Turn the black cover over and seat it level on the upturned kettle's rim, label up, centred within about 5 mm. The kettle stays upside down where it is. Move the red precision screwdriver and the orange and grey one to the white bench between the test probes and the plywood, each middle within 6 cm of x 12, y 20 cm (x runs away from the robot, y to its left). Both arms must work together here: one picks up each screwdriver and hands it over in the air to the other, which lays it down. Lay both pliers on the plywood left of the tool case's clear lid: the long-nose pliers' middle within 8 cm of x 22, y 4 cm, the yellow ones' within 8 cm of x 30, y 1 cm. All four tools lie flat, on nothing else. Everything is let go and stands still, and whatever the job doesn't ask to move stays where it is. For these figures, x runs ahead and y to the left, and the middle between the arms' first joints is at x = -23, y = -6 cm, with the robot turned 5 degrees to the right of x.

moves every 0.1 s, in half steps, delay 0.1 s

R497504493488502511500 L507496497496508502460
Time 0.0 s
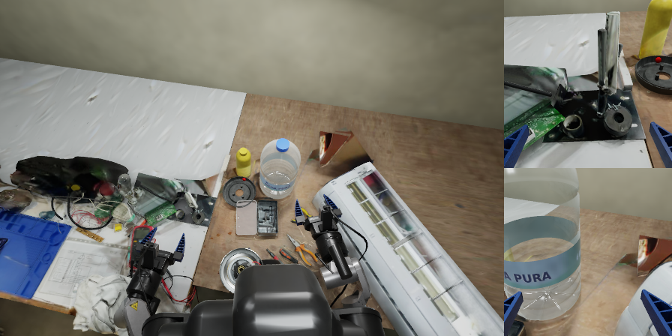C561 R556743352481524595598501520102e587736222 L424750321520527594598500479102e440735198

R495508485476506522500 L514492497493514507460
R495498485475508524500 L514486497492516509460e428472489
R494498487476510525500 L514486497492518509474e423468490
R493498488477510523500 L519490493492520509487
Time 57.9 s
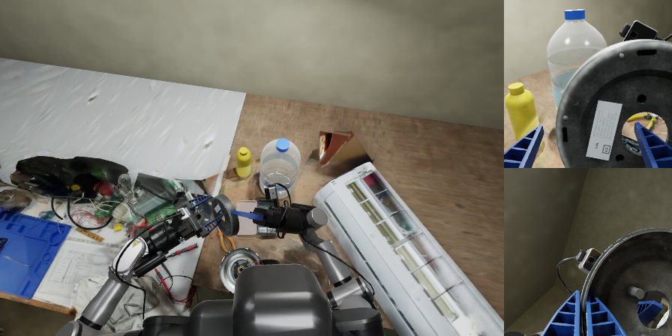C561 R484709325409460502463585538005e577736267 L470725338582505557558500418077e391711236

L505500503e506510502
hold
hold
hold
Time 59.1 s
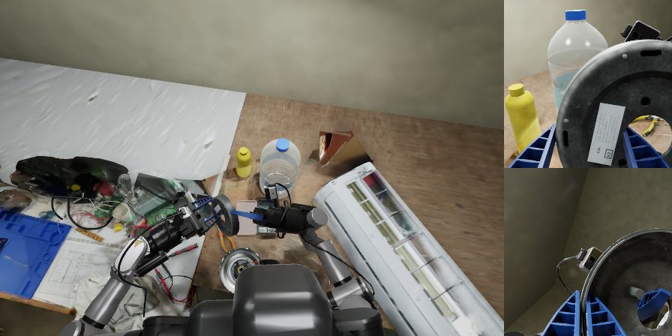C561 R484709325409459502463585538005e577736267 L470725338581505558558501418054e392713236

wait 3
R500502500498500499527
R500502500498500499527
R502500497500500500518
hold
hold
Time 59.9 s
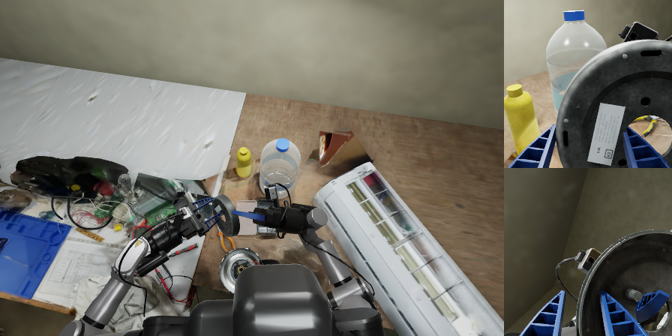C561 R484709325409460502463585537030e577736267 L471725338582505557558500418054e392713236

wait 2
R526512500499500497500
R555526500
R567532503498500496500
R543522504
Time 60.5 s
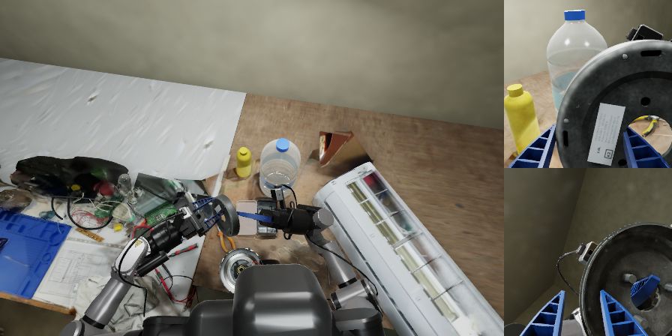C561 R492713325408461501464586537030e582735265 L471725338582505558558500418053e392713236

R526522508488500485500
R524526506479498474500
R524528506476498470500 L499492490493504514490
R520528506476500470500 L502486479484506528490
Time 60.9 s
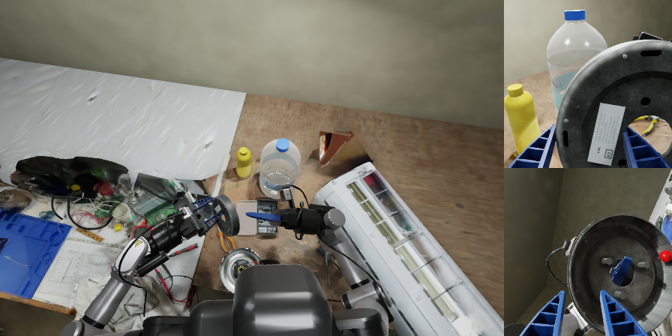C561 R498718327403476505478595524030e591731264 L470725338582509557557500418053e390706237

R518528505478500469500 L507482471485510533490
R519526503478502469500 L508488469485510533490
R518524505478504471500 L508492467483508534490
R519524503478504471500 L510494463483508534490
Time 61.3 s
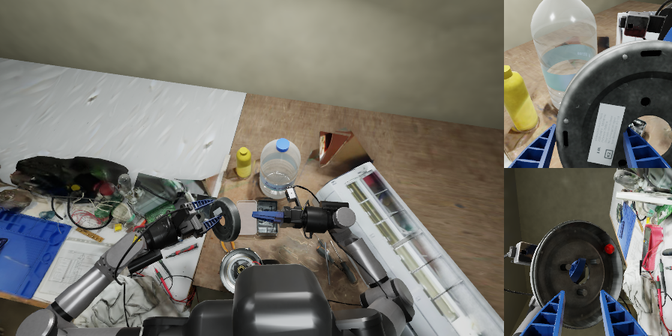C561 R501723328400497509497600508030e601725265 L471722333580532551553502415053e383684242

R518526505476504470500 L511498462484506535490
R518524505478506471500 L511500462486506536490
R518524505479508470500 L513500458487506534490
R518524505479508470500 L515500455487504534490
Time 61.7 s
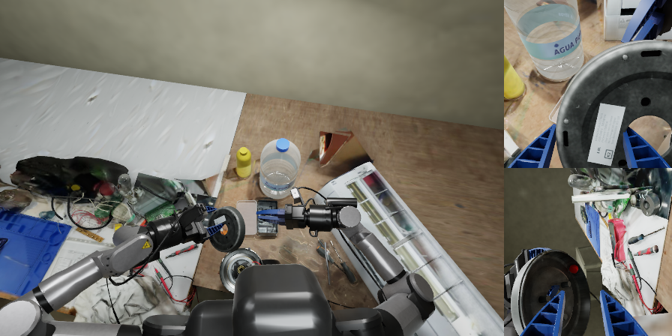C561 R506730329403523513521597485030e611713268 L473722324569559541550502413053e385662247

R520524506478508471500e524450518 L516502453486504536490
R520524506478510471500e518452519 L520500455487504534490
R518522505480512472500 L523498458489506531490
R517522507483514472500 L527502455489506531490
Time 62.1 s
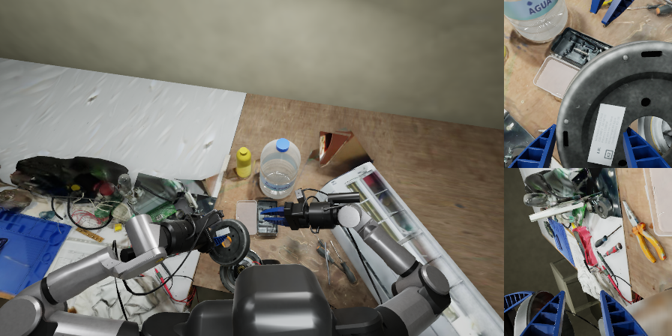C561 R510735331411542514537588468030e615704271 L475724315553578533549504413053e387665254

R519522508483514472500 L532510451486506532490
R520520506481514474500 L538514449486508532490
R518520505481514474500 L541524448487506530490
R516520505484514473500 L541532448489506528490
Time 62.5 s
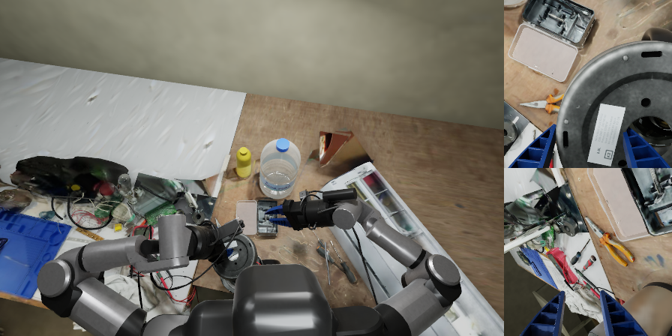C561 R515741332425564516549570448030e617693276 L482728303531593521546505411053e397673277

R509512504492510483500 L527524465492506519490e560476561
R511512505492512483500 L514528483498506511490e530472524
R518522505485518476500 L504542491499502509490
R517520507487518472500 L504544491497502505490
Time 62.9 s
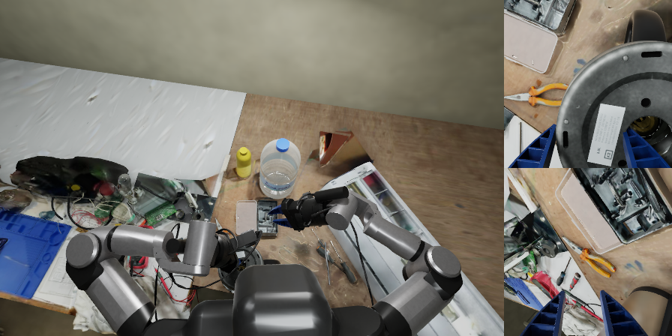C561 R519745333438577517552556435030e615687281 L486735299522596517543506410053e406672288

R514520507487520472500 L500538493
R514520504486520474500 L498522496e498476496
R514522507489520473500 L499508494e499460494
R515522510491522473500 L494500501
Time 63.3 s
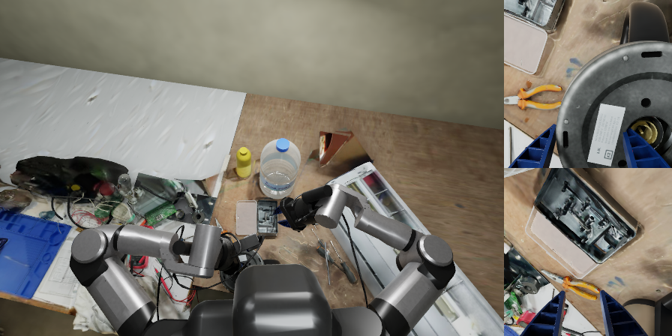C561 R523750335456588517550540423030e611685287 L487739298522596516543505410053e408672289

R514520507490524475500
R514522507490524475500 Le501474496
R516522508491524473500 Le502466494
R514522507494524472500
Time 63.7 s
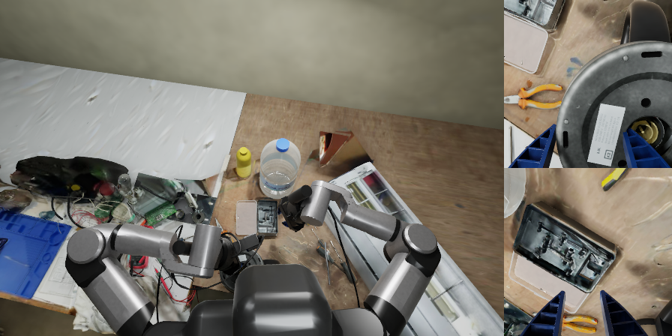C561 R528756336481597516539522411030e601684295 L486739298521596516543506410053e408667288

R513522509496524473500
R514522507497524472500
R516522508497524472500 Le503472495
R514522507499524473500 Le503468495
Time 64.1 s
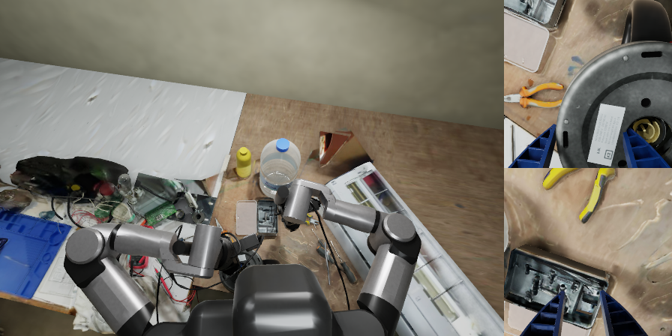C561 R532760337502599515526514405030e592685301 L487740298521596516543505410053e408666288

R518522509501526472500
R517524507501526472500
R517524507501524472500
R517522507504524472500
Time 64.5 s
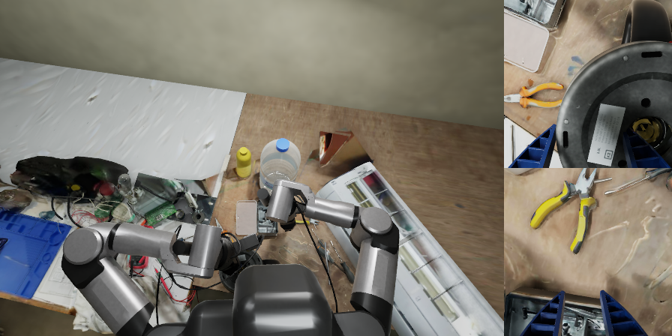C561 R537766339527595512507510401030e578686305 L486740298521596516543506410053e408662287

R516522508505526470500e428494515 Le504478498
R507514504502514482500e452480511 Le505478496
R508508510505510484500
R513510509508514481500
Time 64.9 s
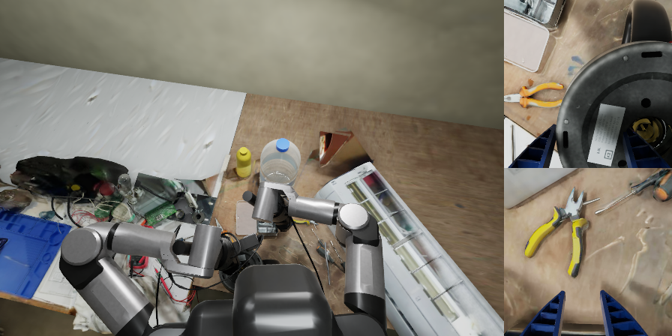C561 R540769340543590510495513401030e567686307 L486740298521596516543506410053e408660287

R509514504505514482500
R505508503502508489500e467486502
R503504502503506492500e472480503
R508500510507506490500
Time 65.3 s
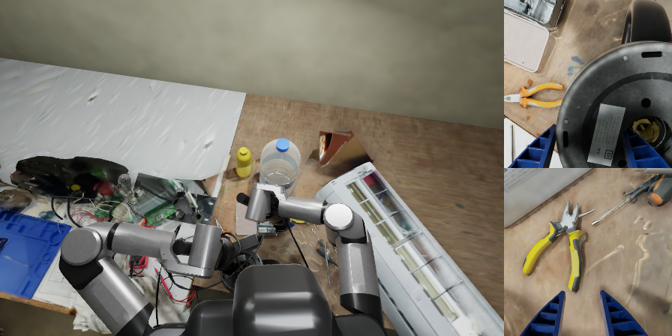C561 R542771340552585508489515402030e561686308 L486740298521596516543506410053e408660287

R504506505505508489500
R505508503505508489500 Le504486498
R505508503505508489500e463496498 Le504486498
R506506502502506489500e465492499
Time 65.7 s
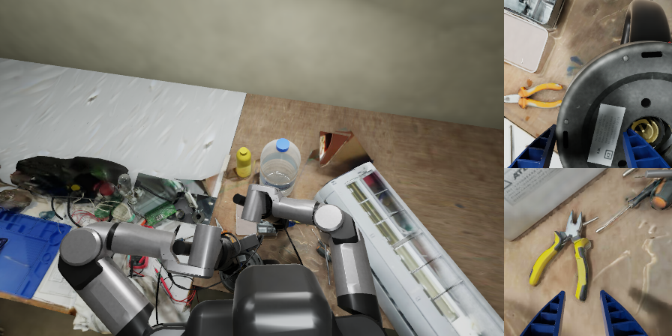C561 R544773340559581507484519403030e555686307 L486739298521596516543506410053e408659286

R502498508503502495500
hold
hold
hold
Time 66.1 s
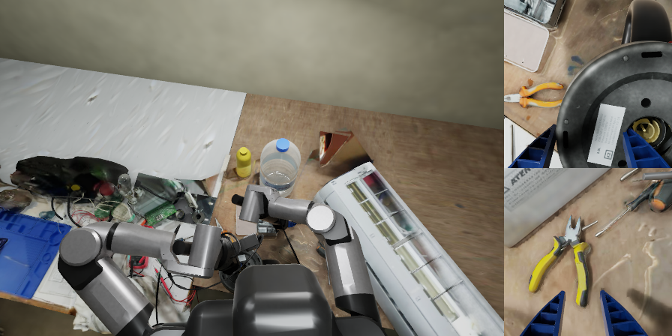C561 R544773341561579507484521404030e552686307 L486740298521596516543506410053e408659286

hold
hold
hold
R518524502 L500500500500500500517
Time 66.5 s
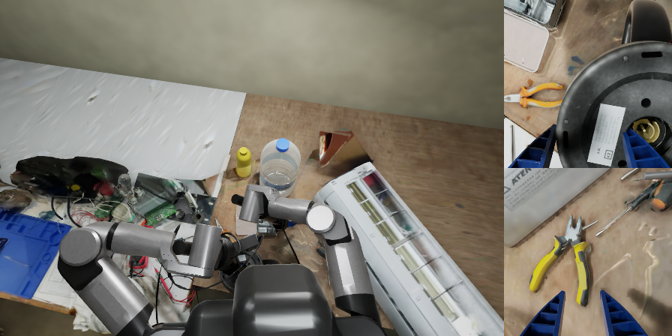C561 R544773341561579507484521404030e552686307 L486740298521596516543506410053e408658286

R538546504 L500500500500500500517
R539540499 L500500500500500500514
R532534499
R529536503
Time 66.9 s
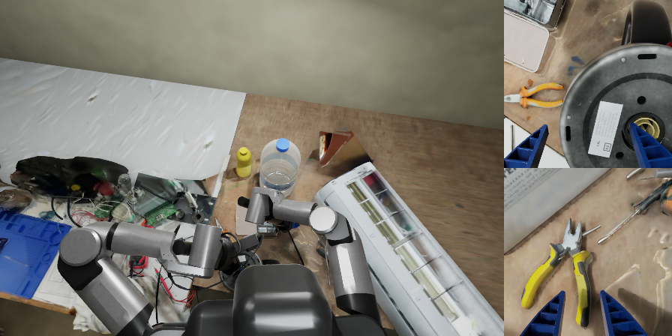C561 R549781342560579508484522404030e555689307 L486740298521596516543506410069e408658286

R531532501 L500476500
R523524501 L500458500
R519518500 L503454507
R513510499 L502474504
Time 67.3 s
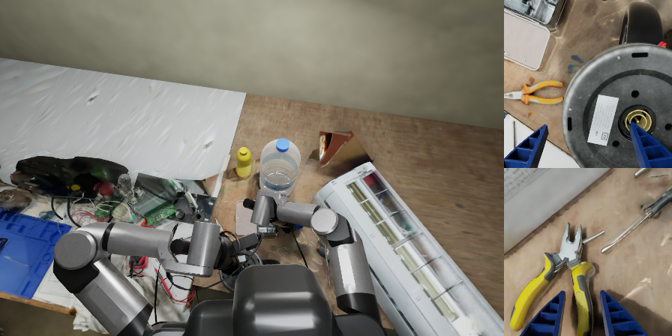C561 R554786343560579507484521404030e557692306 L486733297521597515543505410069e408655285

R506504499 L501478503
L499476502
L502476504
L501480503
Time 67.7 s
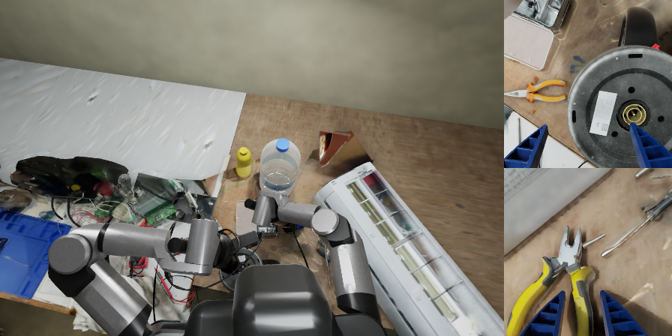C561 R554786343561579507483521404030e557692306 L486729297521597515543505410069e408653283

L501484503e501480491
L501486503e502480489
L499488502
L499488502
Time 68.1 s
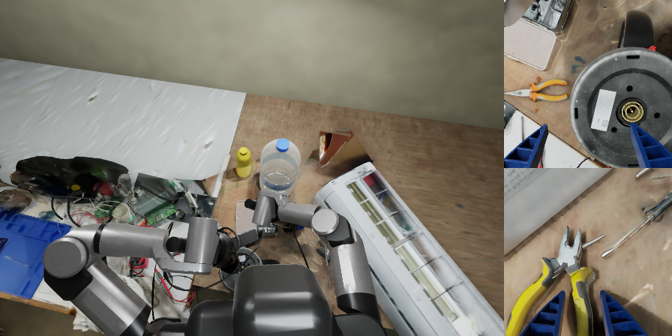C561 R555786342561579507484521404030e557692306 L486726297521596516543505410069e408650282

L499488502
L501490503
L502496501
hold
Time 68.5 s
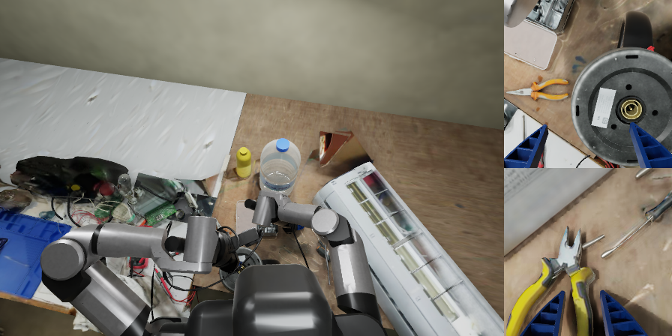C561 R555787342561579507484521404030e557692306 L486725298521596516543505410069e408649281

hold
hold
R500500500500502500470
R500500500500502500470
R498500499500500500482
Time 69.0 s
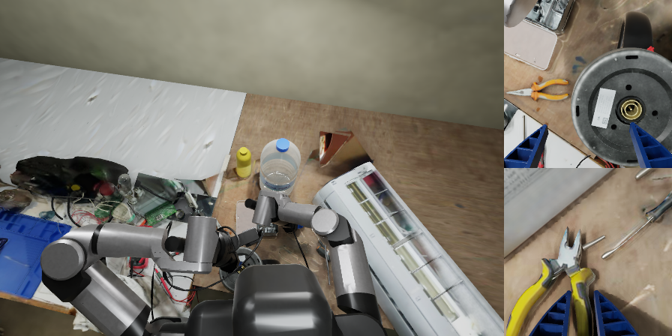C561 R555787343561579507483521404019e557692306 L486725298521596516543505410069e407649281

R498500499500500500482
R498500499500500500482
R496470499500498500490 L493498500501500498500
R491440499499496502490 L487498501501502496500
R496440507 L487500501
R476460501496484507490 L487500498501500496500
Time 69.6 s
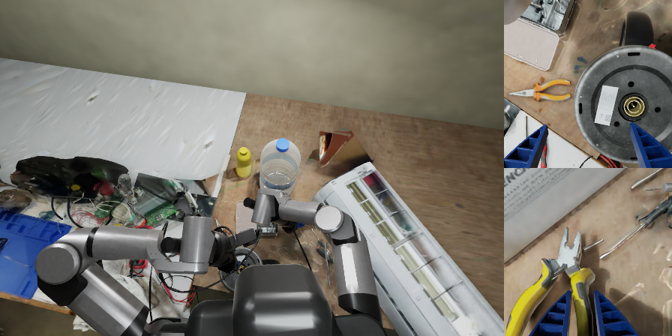C561 R554779342560580507485520403019e559687307 L485724298523596516542505409069e405650278

R455470492491472511490 L485500497500502493500
R443474492491466513490 L481500500500502493500
R445480493493466514490 L479500498500500493500
R446482491494466513490 L481500497500500493500
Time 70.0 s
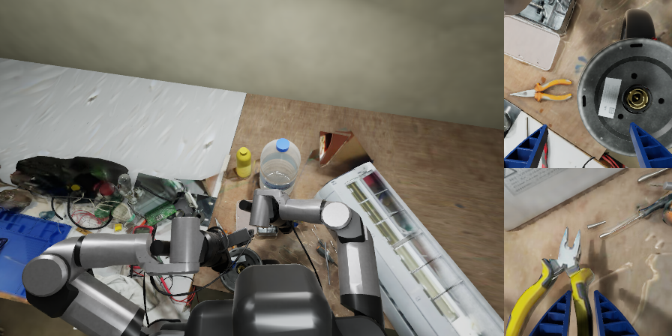C561 R543774340550585514507513401019e561682308 L481724298528595517540504409069e399651272

R446480491493466510490 L482500498500502493500
R443480492496464509490 L481500500502502494500
R444482494496464509490 L481500500501500496500
R446484495496464509490 L482498498499500494500
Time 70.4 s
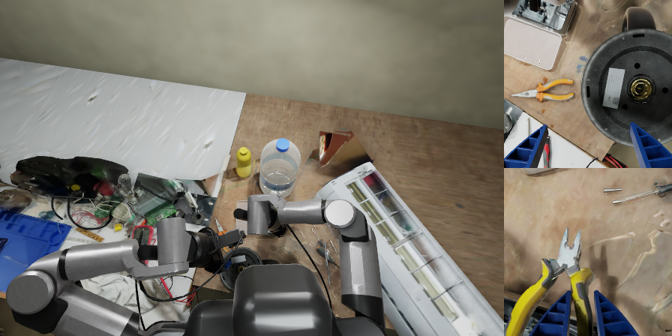C561 R532772337541589521529510405019e562679309 L478724298532593518539504408069e395652265

R445484500499466509490 L482498498500502493500
R447486504500464507490 L481500500500502493500
R448490509500464507490 L479500498500500493500
R448494514500464507490 L479500498500500493500
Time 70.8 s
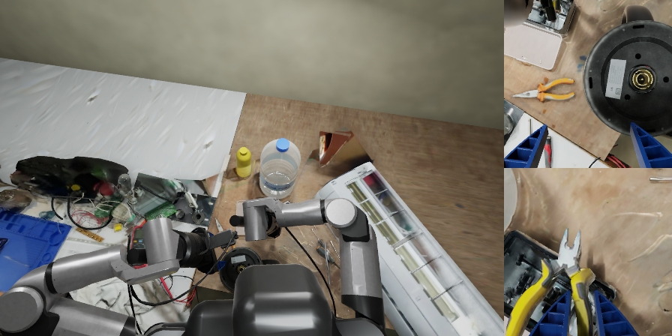C561 R520769337527592530555511417019e561676309 L474723298537591518537503407069e390653256

R449496519503464507490 L479500498500500493500
R450498525503464507490 L481502500500500493500
R454502527501464506490 L481502500499500494500
R457504536504464505490 L479500498499500494500
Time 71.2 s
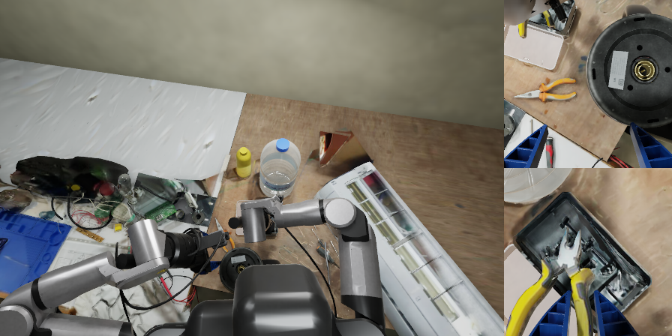C561 R509769342513592536576514436019e560676309 L470723298541589518535502406069e388653248

R458506539504464505490 L481498500500500493500
R459510540505466503490e500522500 L480500501500500493500
R460510543508466503490e498524499 L480500501500500493500
R456512538507468504490 L481500500500500493500
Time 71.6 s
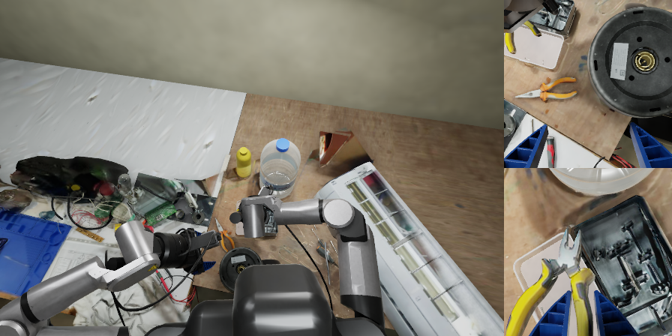C561 R500771350500591542590518461019e560678309 L466723298546587518533502406069e387653241

R457508541509468504490 L481500500500500493500
R461510541511466502490 L478500500500500493500
R461510541511466502490 L478500500500500493500
R461510541512468500490 L480500501500500493500
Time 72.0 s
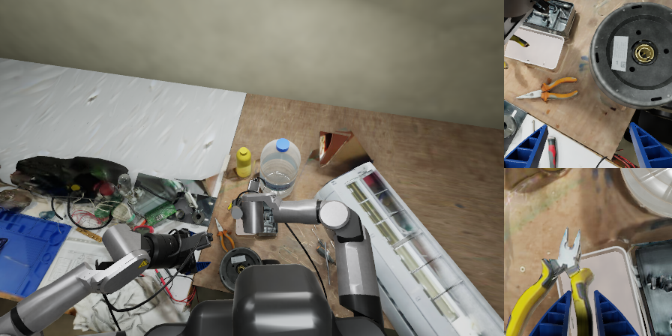C561 R490773359486588546597523487019e558682308 L462722297550585518531501405069e387653235

R461510541514468500490 L480500501502500494500
R461510541514468500490 L480500501502498494500
R461512541514468500490 L480498501500500493500
R467522536513474502490e484536492 L481498500500500493500
